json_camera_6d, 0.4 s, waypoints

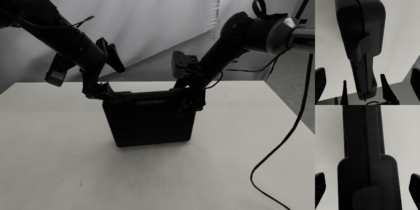R 62 -14 460, -51 62 60, -1 -70 72, 96. L -103 -57 393, 46 48 75, -4 -83 55, 98. Camera 489, -2 -74 -67
{"right": {"position": [0.062, -0.014, 0.460], "rotation": [-0.858, -0.364, -0.362, -0.005, -0.698, 0.716], "gripper": 0.096}, "left": {"position": [-0.103, -0.057, 0.393], "rotation": [-0.889, 0.283, 0.360, -0.041, -0.833, 0.552], "gripper": 0.098}}

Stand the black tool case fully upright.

{"right": {"position": [0.075, -0.048, 0.422], "rotation": [-0.846, -0.369, -0.386, 0.047, -0.771, 0.635], "gripper": 0.096}, "left": {"position": [-0.103, -0.059, 0.392], "rotation": [-0.888, 0.283, 0.361, -0.044, -0.836, 0.548], "gripper": 0.099}}
